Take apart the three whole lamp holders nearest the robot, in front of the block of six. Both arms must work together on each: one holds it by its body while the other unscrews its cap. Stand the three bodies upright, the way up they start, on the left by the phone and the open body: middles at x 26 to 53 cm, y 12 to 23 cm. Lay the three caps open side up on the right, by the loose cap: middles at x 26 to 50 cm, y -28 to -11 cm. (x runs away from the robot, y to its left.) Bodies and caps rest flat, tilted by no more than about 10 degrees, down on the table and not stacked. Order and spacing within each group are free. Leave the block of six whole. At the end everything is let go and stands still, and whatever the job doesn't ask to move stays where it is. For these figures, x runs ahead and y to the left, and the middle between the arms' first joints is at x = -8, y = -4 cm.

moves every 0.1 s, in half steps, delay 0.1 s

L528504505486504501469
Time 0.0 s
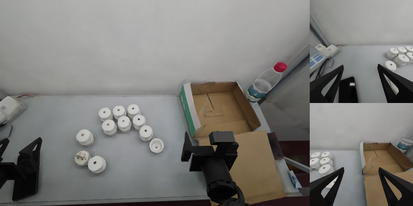C558 R538605292499536593600498501089e534596133 L410608287497536593600502502089e421596129

R494498500 L550508508472508501469
R494498500 L564502516467512500482
L556496522469510501500
L553508519468510503500
L554516518473510502500
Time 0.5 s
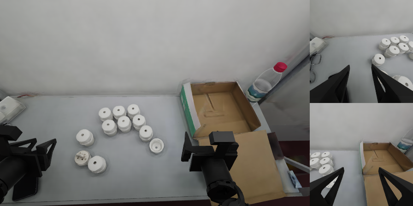C558 R538605292499536593600498501089e534596133 L425613288505562578600501492057e418599138

L530506514483506501500
L499504507490500502500e322488548
L499516501480504506500e267474584
L516524504472508507500e258462617
L533526506468510505500e272456640
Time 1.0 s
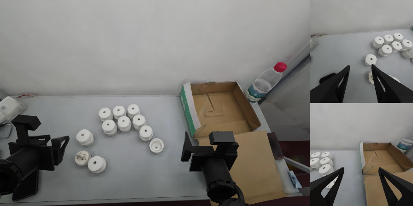C558 R538605292499536593600498501089e534596133 L433613290510567573599498489057e401600149

L520526502471508508500e302454628
L510532501475506509500e339456612
L506532500481504512500e373460592
L501530501488502510500e409468571
L497518509493500507500e442478550
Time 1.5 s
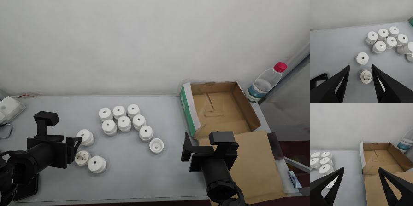C558 R538605292499536593600498501089e534596133 L441618290512576564599497485057e380596163

L493506513
L500502511
L509506505
L511510502e485492519
L503504503e481490518
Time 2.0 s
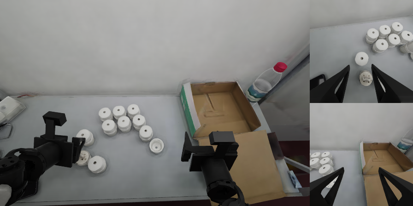C558 R538605292499536593600498501089e534596133 L442621291511577563599498486057e374594169

L493496507
L482494511
L493498505
L496500502
L496502502
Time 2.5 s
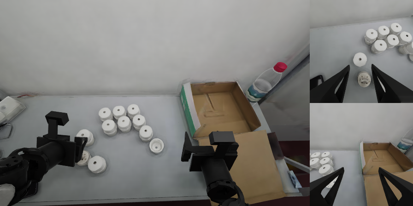C558 R538605292499536593600498501089e534596133 L442620292510577563599499485057e373593171

L496500502
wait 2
L499518513
L501536523
L501540525
L501530525e490494529
L502518518e485492527
L499508516
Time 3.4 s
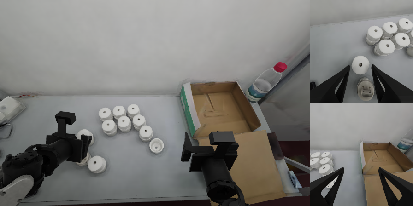C558 R538605292499536593600498501089e534596133 L444629296511577563599499485057e373593175

L492502512501500501460
L497502506501500501460
L499500504500500500460
L500500503500500500460e486492512
L486494515501516499460e443464535
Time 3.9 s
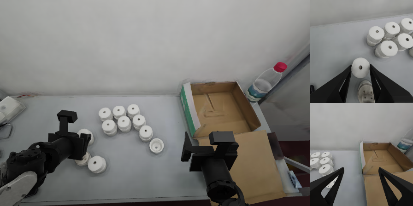C558 R538605292499536593600498501089e534596133 L443629297510577563599500485047e368590179

L471488528501534499490
L444492543502540504490
L424494555503538508490e395406572
L437498550503538506490e412408568
L452498540503542503490e427416561
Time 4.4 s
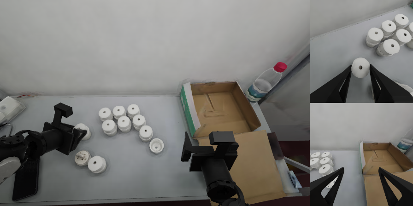C558 R538605292499536593600498501089e534596133 L437629304532576556589497454047e353577189

L461502530503524506490e458446540
L468504522503504506490
L490504507501500501515
L507508493499502499515
L508506491496502499514
